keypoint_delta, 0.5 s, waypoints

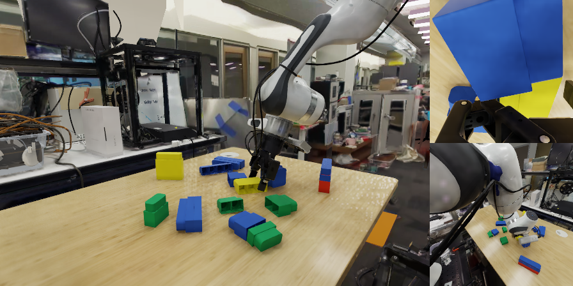R 126 298 729, -33 94 -8, 22 -1 -98, 78. Camera 316, 0 21 98, 100 1 0

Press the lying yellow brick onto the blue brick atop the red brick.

R498503503499499505503501497
